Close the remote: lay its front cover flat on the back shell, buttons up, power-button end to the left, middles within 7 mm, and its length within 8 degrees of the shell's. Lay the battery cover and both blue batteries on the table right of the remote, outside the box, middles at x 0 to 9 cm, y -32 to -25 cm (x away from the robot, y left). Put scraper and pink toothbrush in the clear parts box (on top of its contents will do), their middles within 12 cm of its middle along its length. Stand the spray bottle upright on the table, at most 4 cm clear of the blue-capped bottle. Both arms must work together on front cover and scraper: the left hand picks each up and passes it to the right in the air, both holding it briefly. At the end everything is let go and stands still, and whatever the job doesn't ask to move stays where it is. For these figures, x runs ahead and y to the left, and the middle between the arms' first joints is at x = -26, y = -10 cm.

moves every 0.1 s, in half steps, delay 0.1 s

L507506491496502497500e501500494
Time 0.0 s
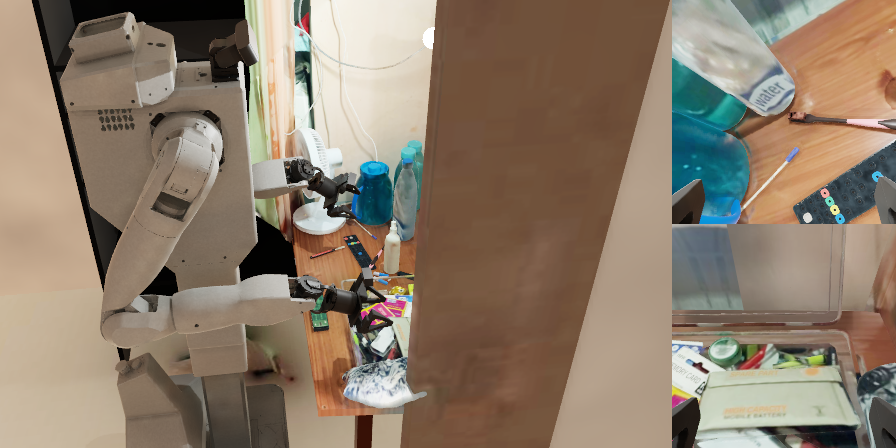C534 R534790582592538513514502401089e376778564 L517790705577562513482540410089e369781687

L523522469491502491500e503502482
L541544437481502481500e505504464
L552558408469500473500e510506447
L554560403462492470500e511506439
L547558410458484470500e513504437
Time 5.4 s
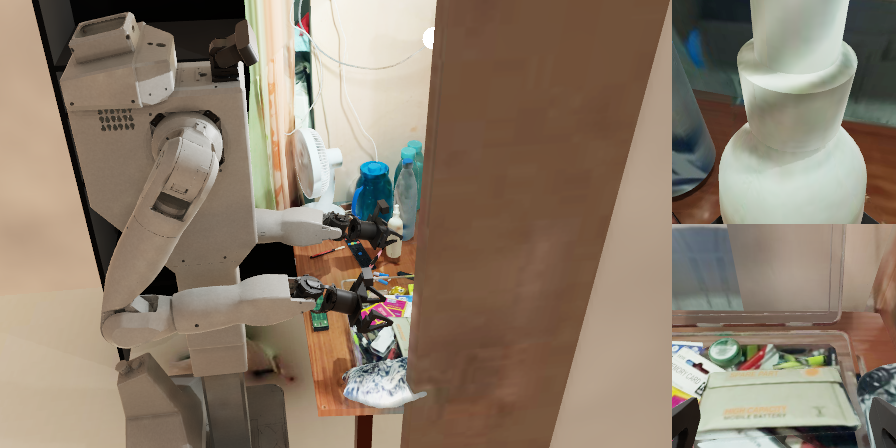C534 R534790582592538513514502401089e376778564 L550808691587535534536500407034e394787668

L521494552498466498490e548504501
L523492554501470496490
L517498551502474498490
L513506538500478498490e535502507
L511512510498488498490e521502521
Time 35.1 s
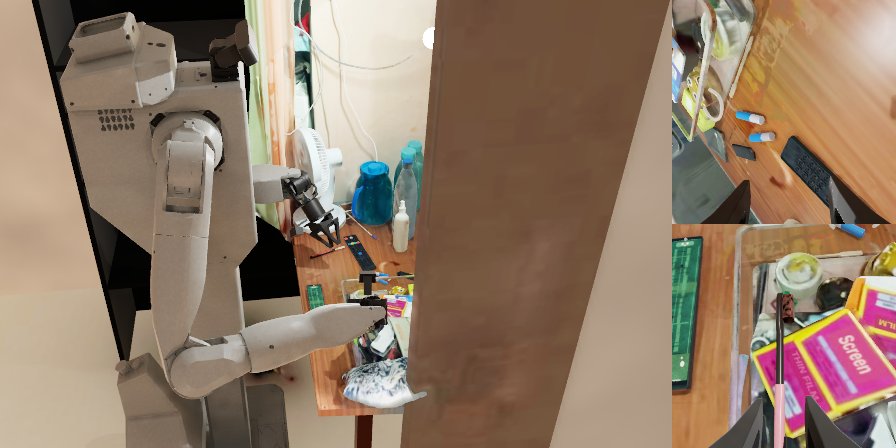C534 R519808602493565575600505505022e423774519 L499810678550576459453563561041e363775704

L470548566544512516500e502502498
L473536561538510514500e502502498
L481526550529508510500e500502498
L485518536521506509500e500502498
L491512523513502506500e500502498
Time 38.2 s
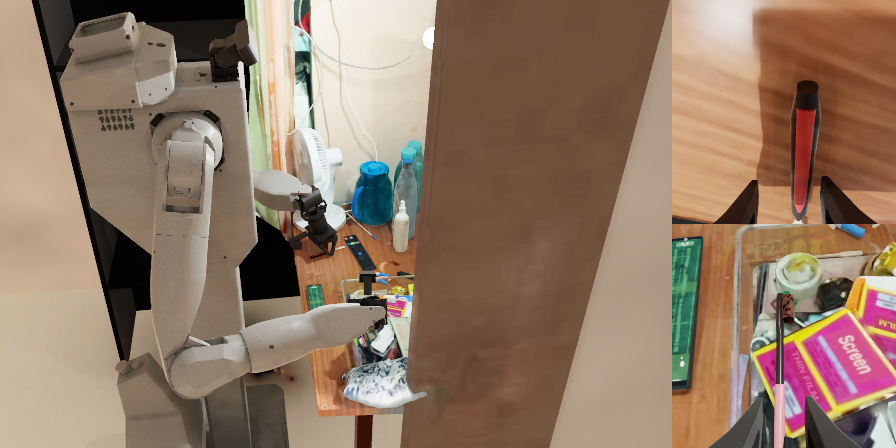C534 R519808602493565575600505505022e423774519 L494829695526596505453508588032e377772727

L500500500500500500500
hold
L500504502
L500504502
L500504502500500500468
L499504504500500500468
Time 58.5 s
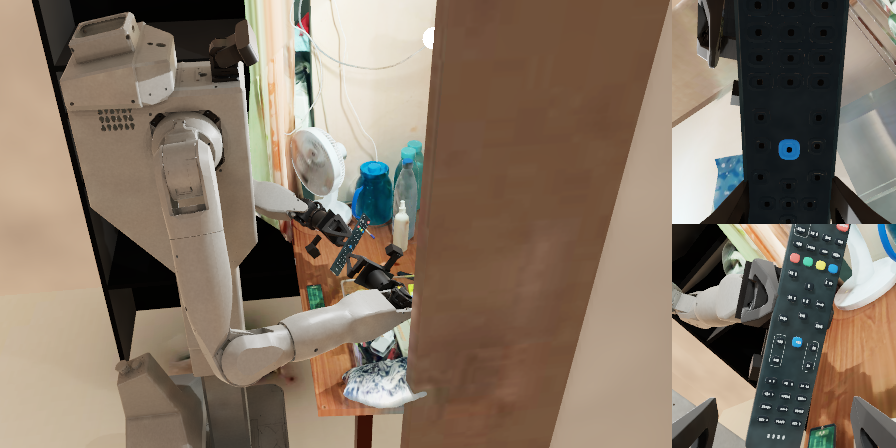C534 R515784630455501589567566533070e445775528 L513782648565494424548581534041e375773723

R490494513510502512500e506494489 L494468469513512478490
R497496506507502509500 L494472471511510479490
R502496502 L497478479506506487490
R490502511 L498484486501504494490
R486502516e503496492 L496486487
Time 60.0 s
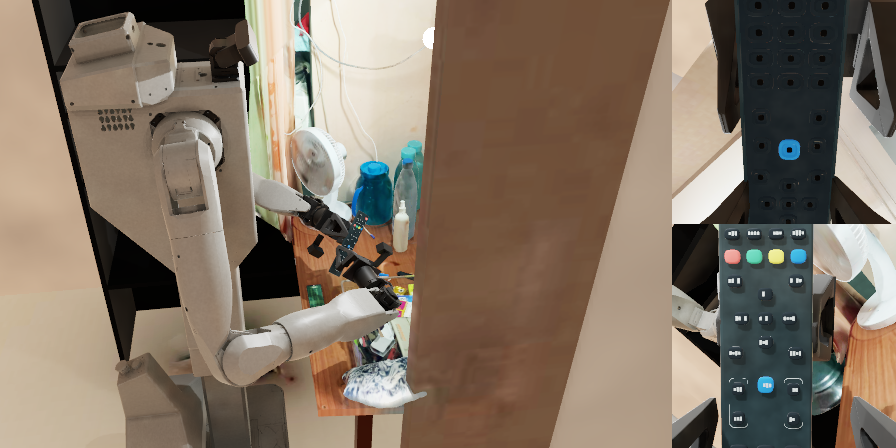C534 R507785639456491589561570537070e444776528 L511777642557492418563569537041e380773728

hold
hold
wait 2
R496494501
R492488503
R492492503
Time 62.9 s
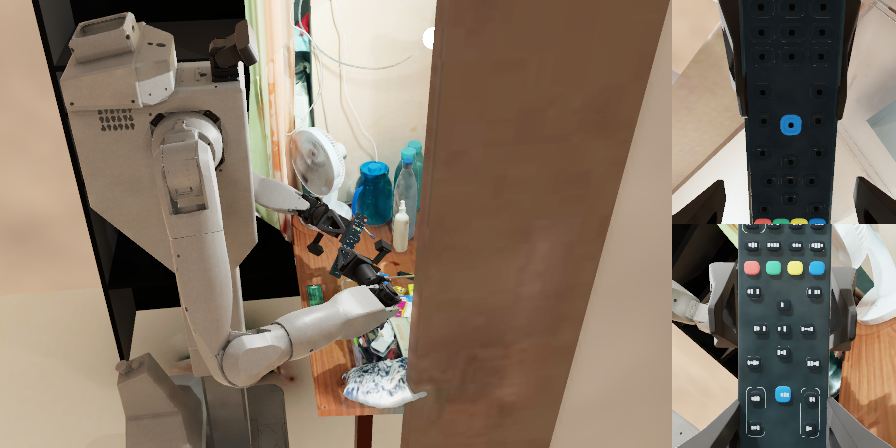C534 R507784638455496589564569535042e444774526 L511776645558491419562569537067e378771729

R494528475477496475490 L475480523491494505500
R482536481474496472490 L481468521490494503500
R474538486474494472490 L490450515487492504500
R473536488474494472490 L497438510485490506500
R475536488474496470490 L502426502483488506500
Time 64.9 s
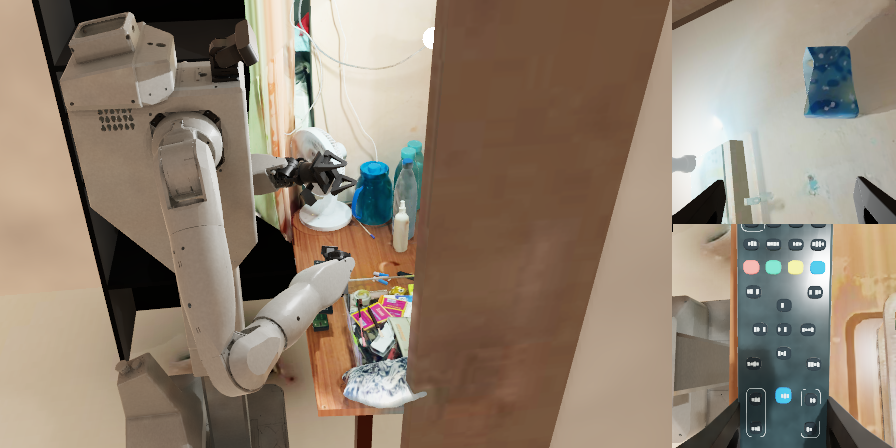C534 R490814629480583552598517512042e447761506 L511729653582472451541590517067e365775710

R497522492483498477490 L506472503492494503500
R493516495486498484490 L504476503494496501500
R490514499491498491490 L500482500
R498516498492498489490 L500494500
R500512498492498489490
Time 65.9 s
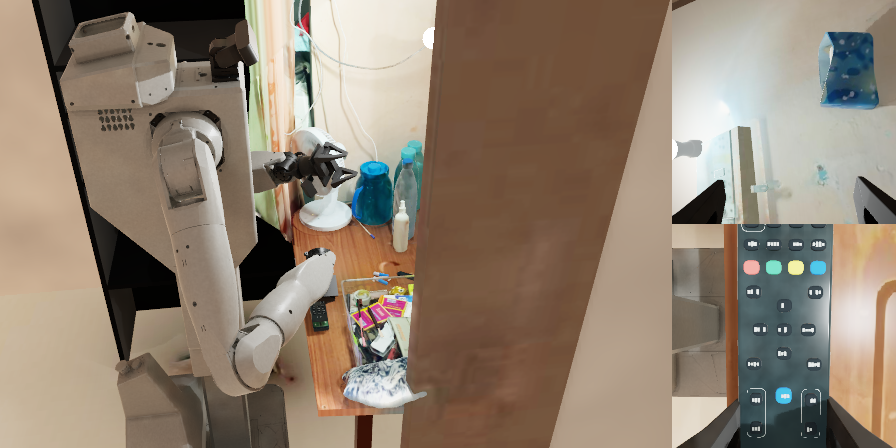C534 R488822626495593537599500513042e448761506 L511724654584470455539591514067e366777705

R491510505
R498504502
R504500503
R504498503
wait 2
R504504503
R506510503
R504512501
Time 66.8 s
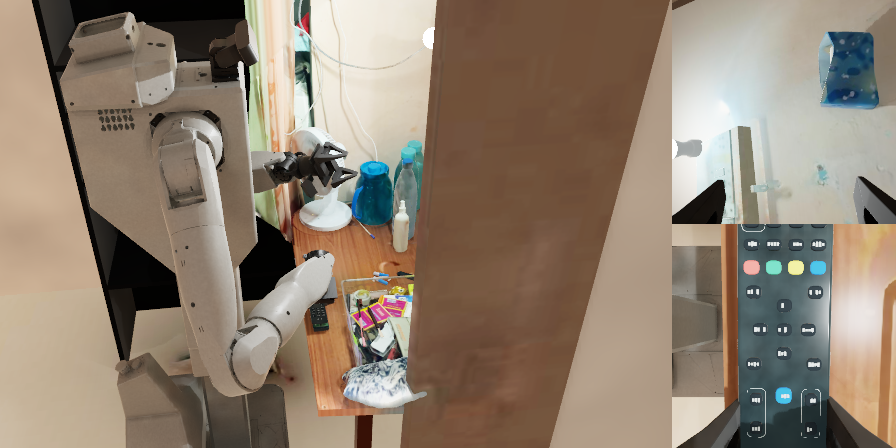C534 R487824626495593537599500513042e446762507 L511724654584470455539591514067e366777705

R502510500
R500508500
R500508502e487510508
R500506502e487510508
R495504503
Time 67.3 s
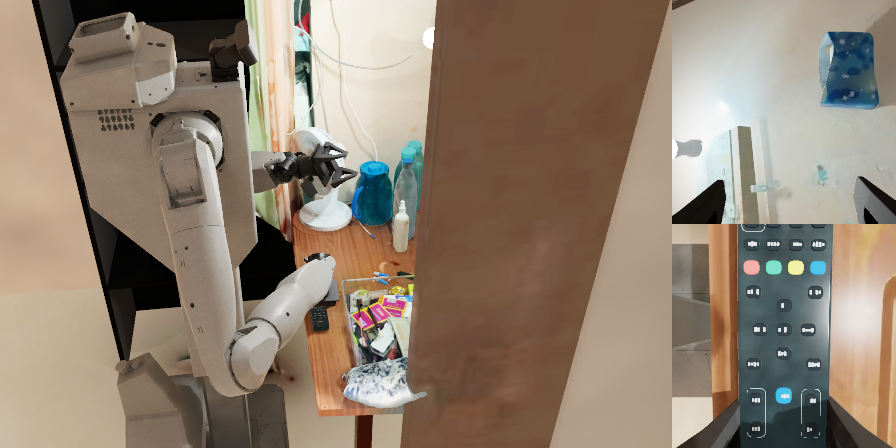C534 R488826626495593537599500513042e445763508 L511724654584470455539591514067e366777705

hold
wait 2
R500500500498500500522
R500500500498500500522
R500500500500500500520
R496502497500500500505
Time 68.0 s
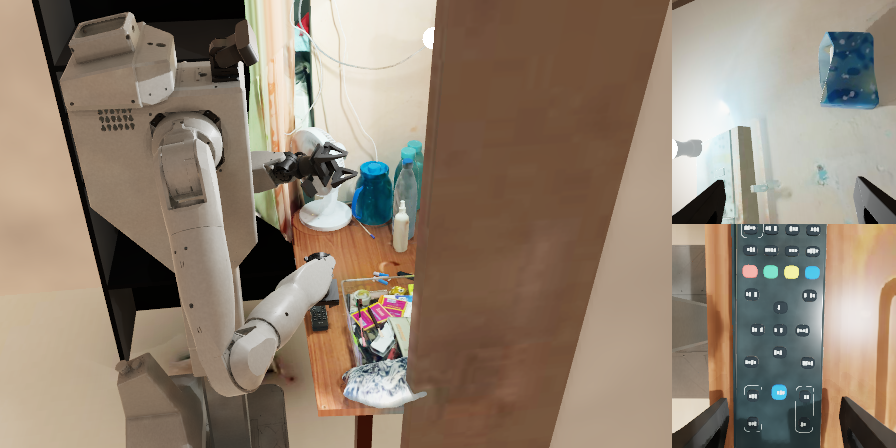C534 R488826627496593537599499513060e445764509 L511724654584470455539591514067e366777705

hold
hold
hold
R502484502502498500500
R501468504506498503500
R504456515510496503528
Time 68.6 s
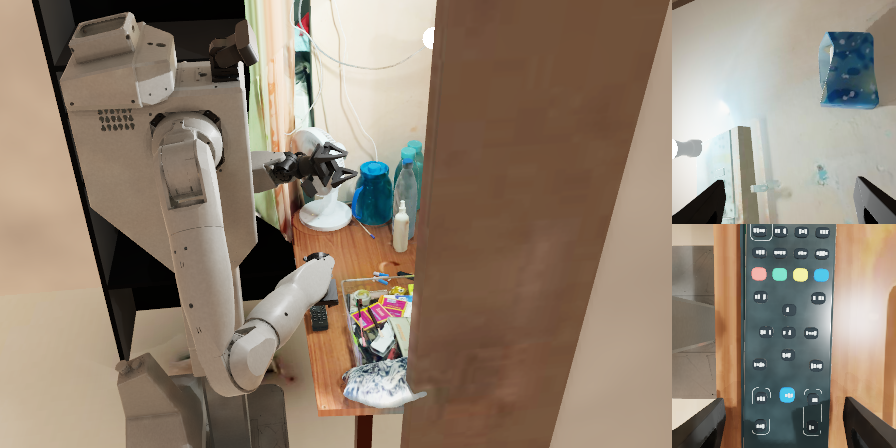C534 R486825627494593537599501514062e445764509 L511724654584470455539591514067e366777705

R511452522512494504528
R515456535514494504516
R517458549516494504500e511520534
R519464561516492504500e514530546
R513468577517492507500
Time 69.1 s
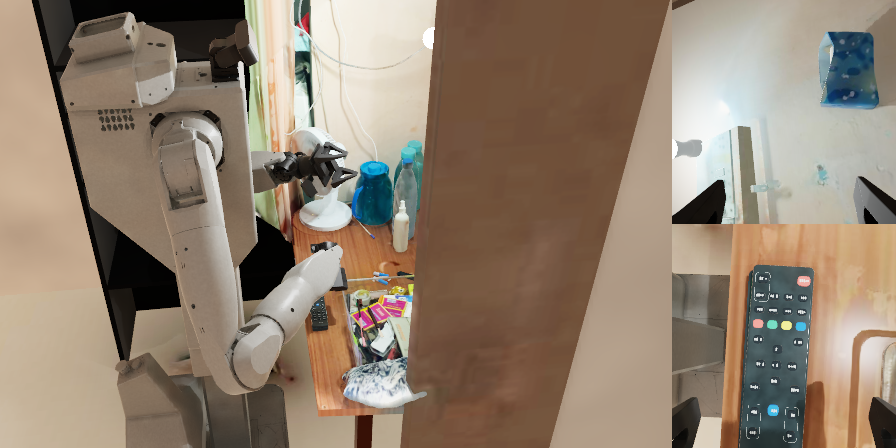C534 R489815634488588546598504519089e448765512 L511724654584470455539591514067e366777705

R515470577519492507500
R520470574521490507500
R518472571521490509500
R522470572521492507500
R522468574521490507500
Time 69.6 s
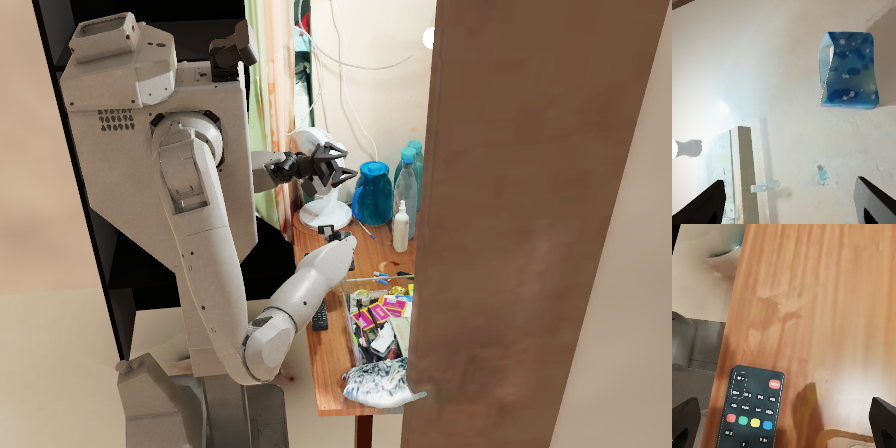C534 R492808652477578559596507528089e453771525 L511724654584470455539591514067e366777705

R518468573523490509500
R520468574523490509500e517522567
R520470572521490509500
R518470573523490509500
R517466575523490507500
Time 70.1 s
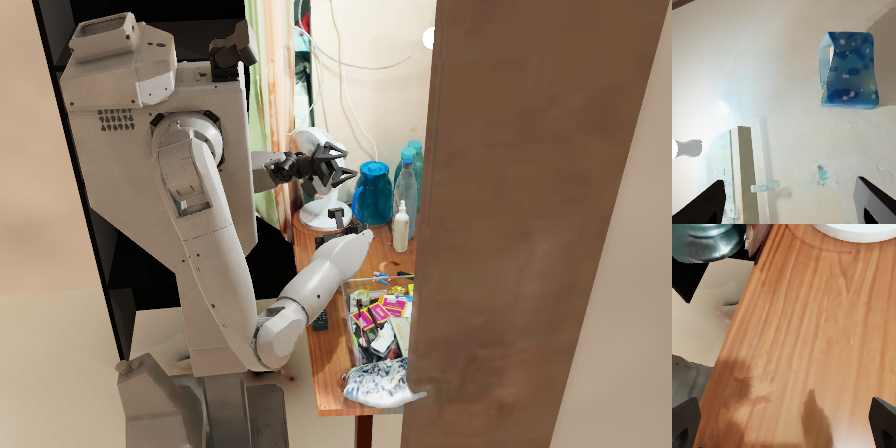C534 R496802669465563569592509539089e457776540 L511724654584470455539591514067e366777705

R520468572521492507500
R518468573521490509500
R518466573523490509500
R520466574523490509500
R518466571523490509500
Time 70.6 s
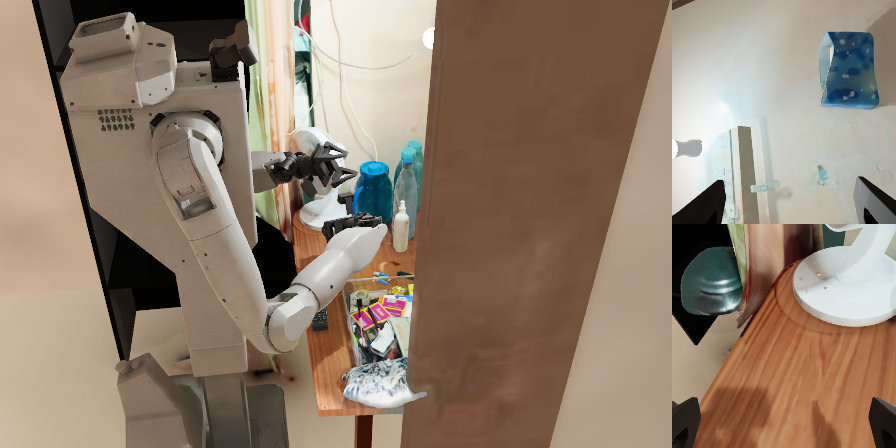C534 R500795686454546576587508548089e463778556 L511724654584470455539591514067e366777705

R518468571521490509500
R518468573521490509500
R520466574523490507500
R518464571523492507500
R515468565519492507500
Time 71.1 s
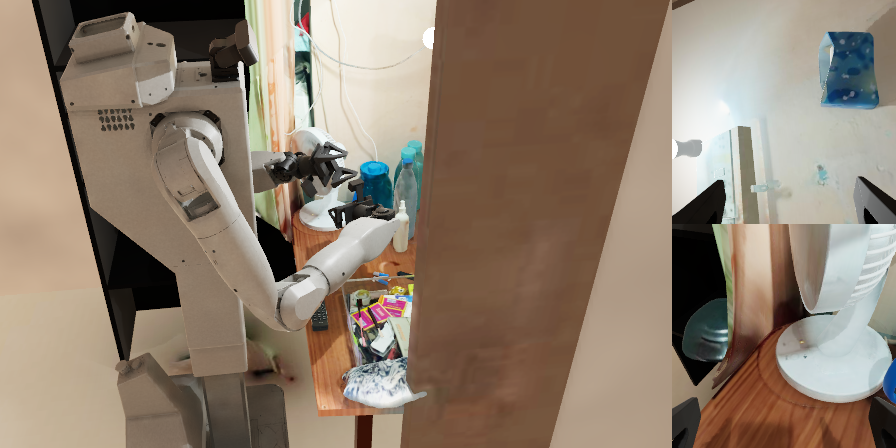C534 R504788702443527578582505557089e467777574 L511724654584470455539591514067e366777705

R509478548513494506500
R509482538509496505500
R510482532510496503500
R510486528510496503500
R508486525508496503500
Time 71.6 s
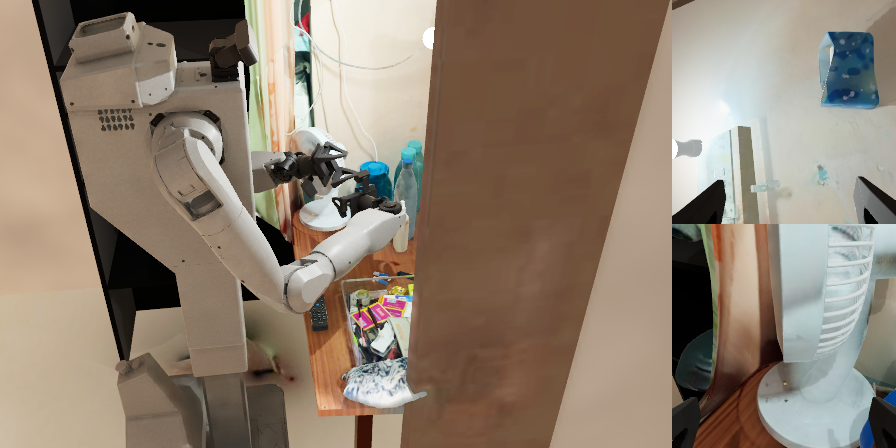C534 R506784712438515577578502562089e470775587 L511724654584470455539591514067e366777705

R503488519506498503500
R504490517
R504492515506498501500e517490509
R506492515506498501500e521486509
R508492513504498501500
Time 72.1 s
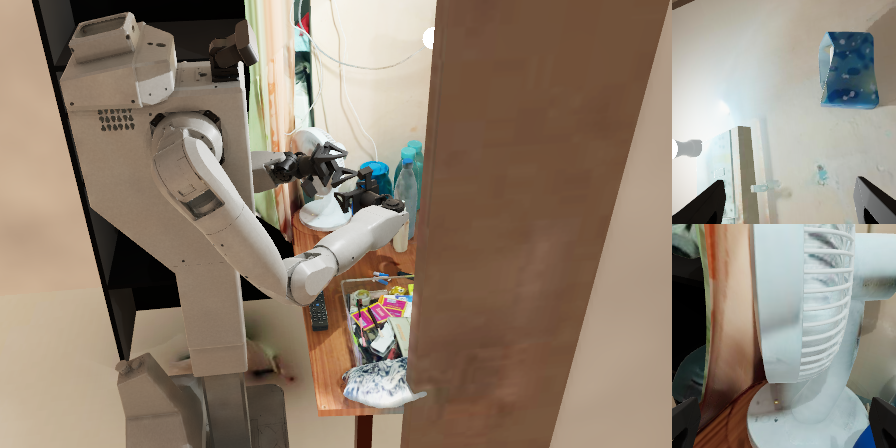C534 R507782717436510577577501564089e472773591 L511724654584470455539591514067e366777705

R508492513
R503494510
R499494506
hold
hold
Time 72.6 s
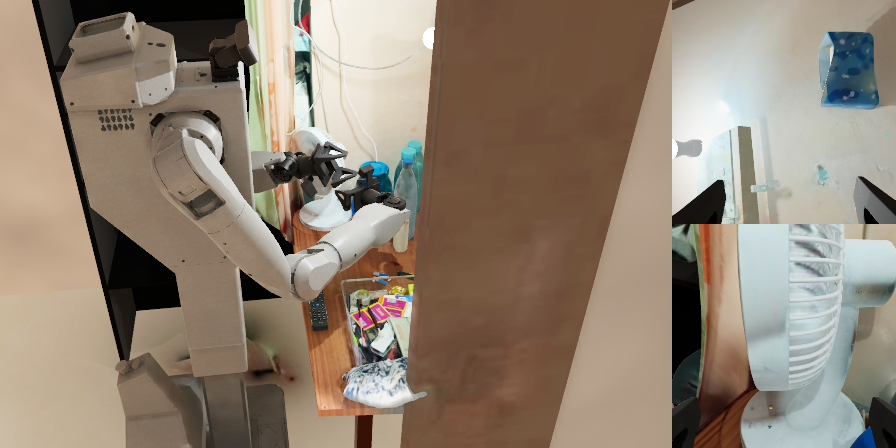C534 R508781719436509576577501564089e474771593 L511724654584470455539591514067e366777705

hold
R495496509
R488498516
R480498527
R475500535
R473500536e506492515
R475500533e510492512
R483500522
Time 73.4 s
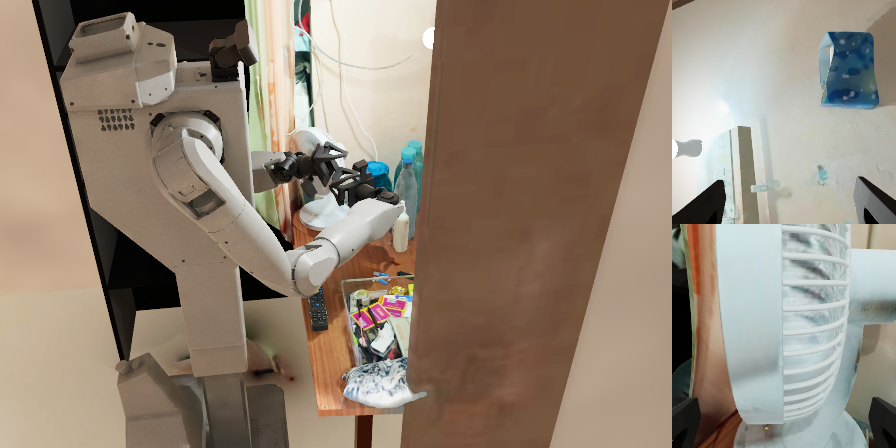C534 R502781726436508576576501564089e473771597 L511724654584470455539591514067e366777705

R500498512
R494500511
R492502513
R490500515e514492500
R488502514e516490498
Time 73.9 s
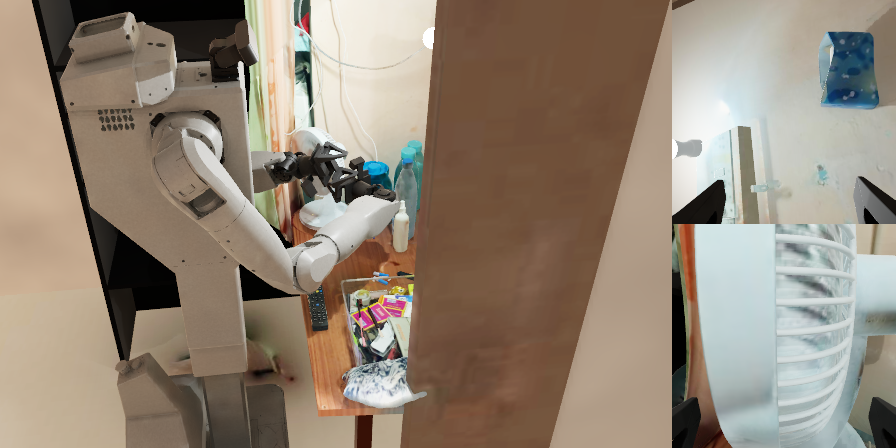C534 R500780729436508577577500564089e474770598 L511724654584470455539591514067e366777705

R497502504
R503498505
R499502508
R497504506
R500504500500500500460e511494495
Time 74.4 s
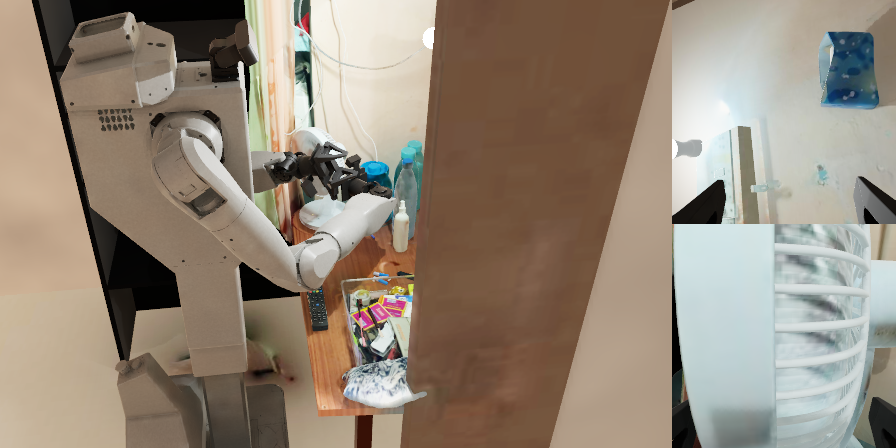C534 R498780732436508576576500564089e476769599 L511724654584470455539591514067e366777705

R500502500500500500460e511494494
R502502498500500500468
R505502497500500500486
R505502497500500500486
R502502498500500500486
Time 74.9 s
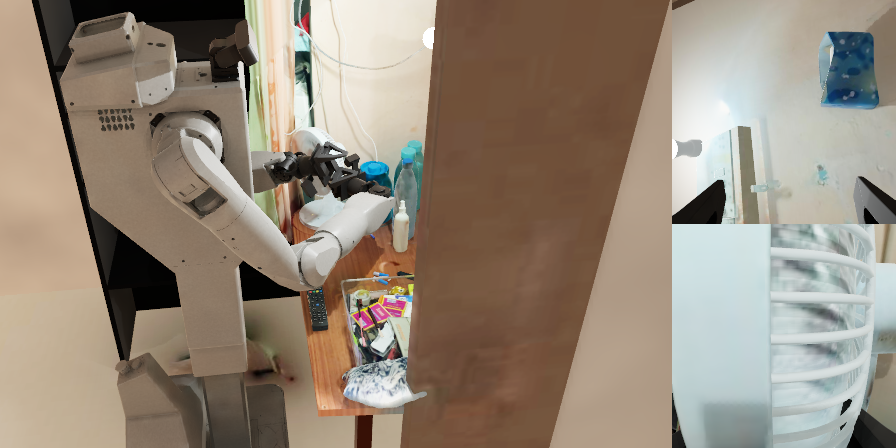C534 R497780733435508576576500565058e476768599 L511724654584470455539591514067e366777705

R502502498
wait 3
R500502498500502500490
R497502495500504500490
R493502493500508500490
R491500493500508500490
R487500492500508500490e496510469
R483500493500508500490e494510469
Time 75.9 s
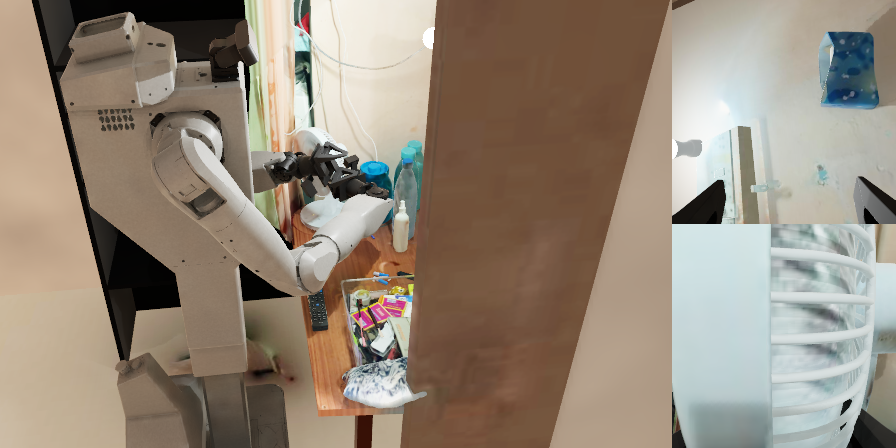C534 R497780732440508579580500561058e475770595 L511724654584470455539591514067e366777705

R481502491500510500490
R481500493500510500490
R477500495502508500490
R479500495502506500490
R480500497
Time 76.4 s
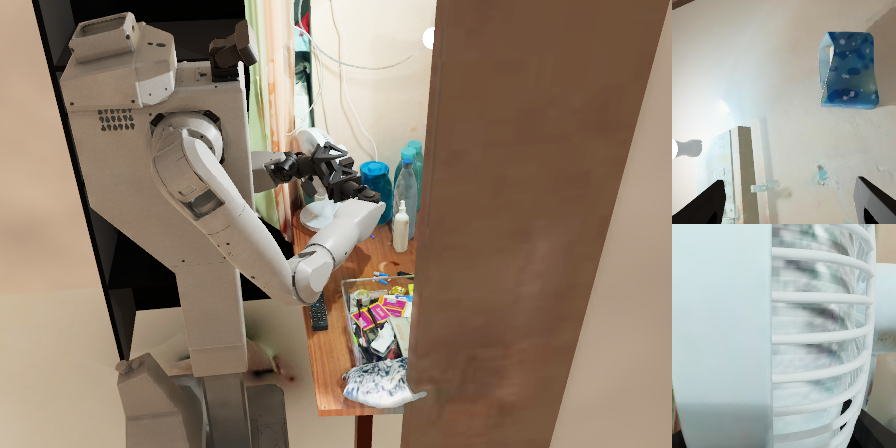C534 R495780730447508585585500553058e473773589 L511724654584470455539591514067e366777705

R482498499500502502490
R484498500
R486498500e501500492
R486498502e505498495
R486502502
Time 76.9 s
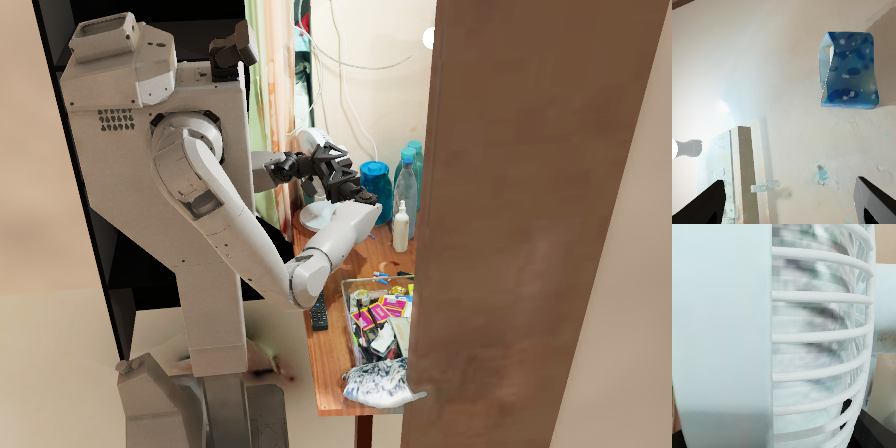C534 R495780729450507586587500550058e471774586 L511724654584470455539591514067e366777705

R486500502
R488498500
R490500501
R492500501
R494502499
R496502499
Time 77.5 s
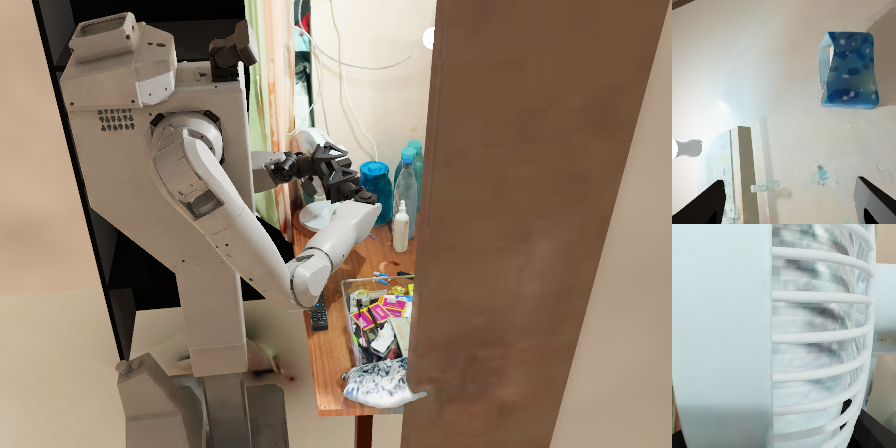C534 R494780729450508586586499551058e472774586 L511724654584470455539591514067e366777705

hold
hold
hold
R496500499500502500490
R494500499500504500490
R490500499500508500490
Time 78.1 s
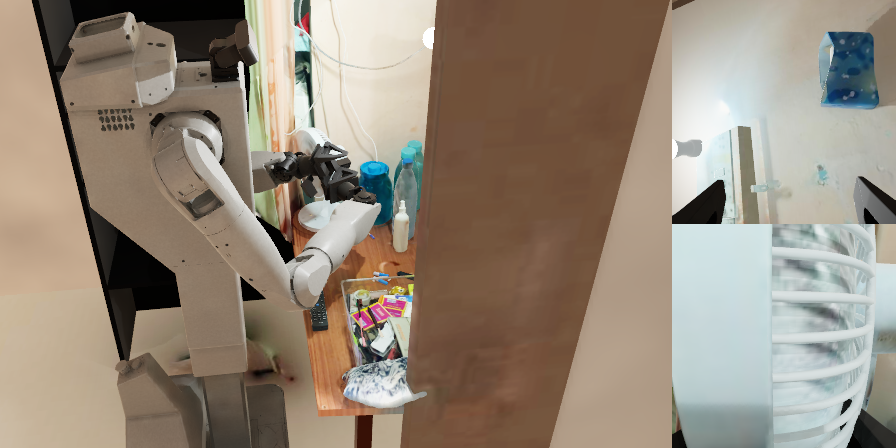C534 R493780729450508586586499551058e471774586 L511724654584470455539591514067e366777705

R490502499500508500490
R488500496502510500490
R488502496500512500490
R486502496500512500490
R488502496500510500490
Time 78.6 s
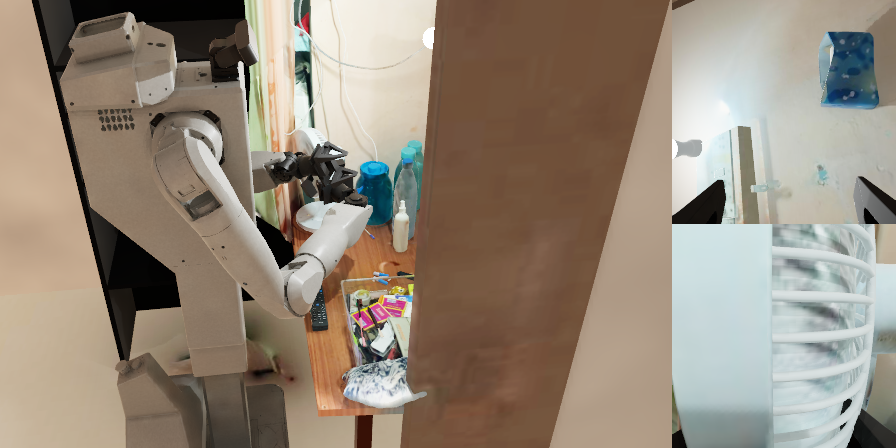C534 R490780729456508589590500544058e467777582 L511724654584470455539591514067e366777705

R488502496500510500490
R488502498500512500490
R492500499500508500490
R494502499500506500490
R494502497500508500490
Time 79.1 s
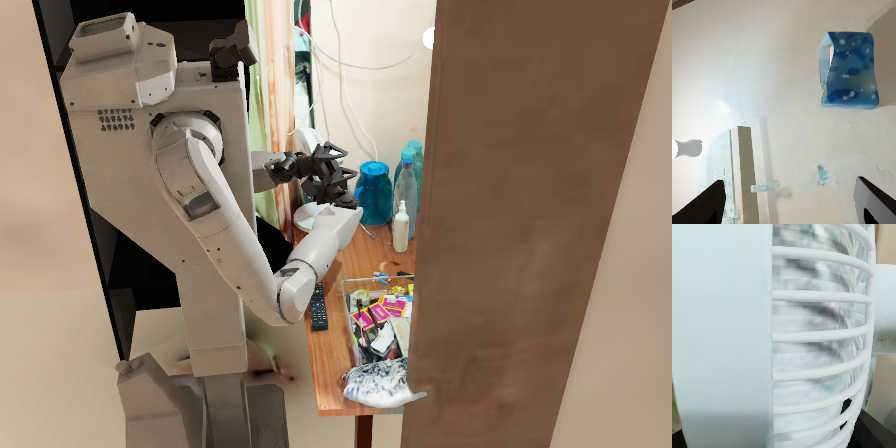C534 R487780728462507592593499538058e462779578 L511724654584470455539591514067e366777705

R494502499500508500490
R494504499500508500490
hold
hold
R502504502
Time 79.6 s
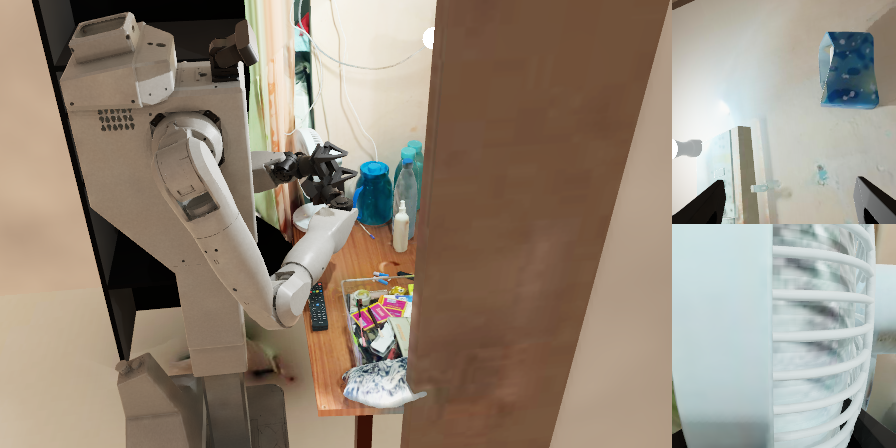C534 R486780727466507594594499534058e460780577 L511724654584470455539591514067e366777705

R504504503
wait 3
R502502502500502500533
R502502502500502500533
R504500503500502500525
R510494501500502500506
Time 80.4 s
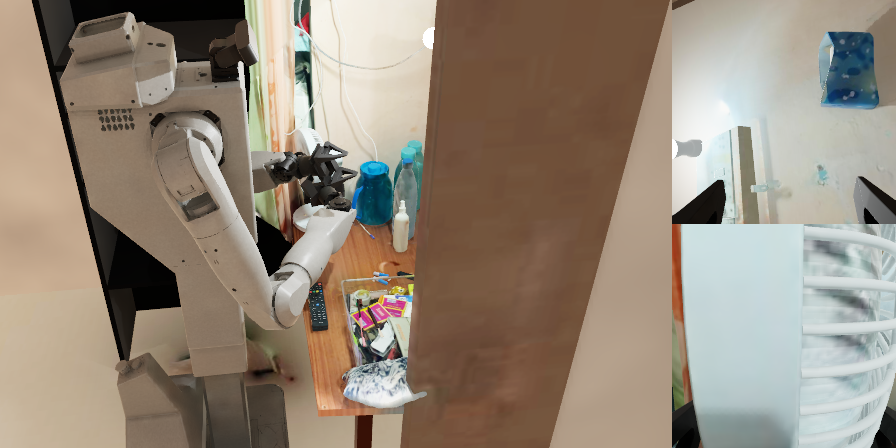C534 R484781727465508593594500535086e459781577 L511724654584470455539591514067e366777705

R510494499
R508494499
R506496499
R508498485502502500500
R510498473504502501500
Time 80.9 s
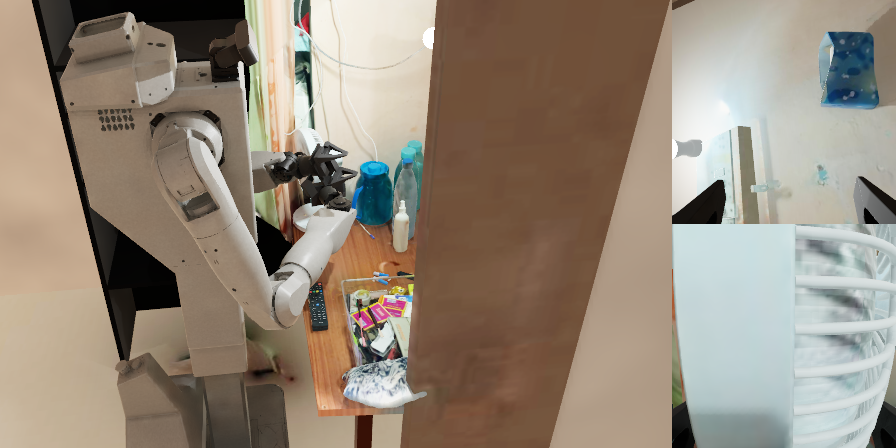C534 R485781727466508594594500534088e459781576 L511724654584470455539591514067e366777705

R517496454508502499500
R519506438508504501500
R521512426506504501500
R517512424506504501500
R513506423510504501500
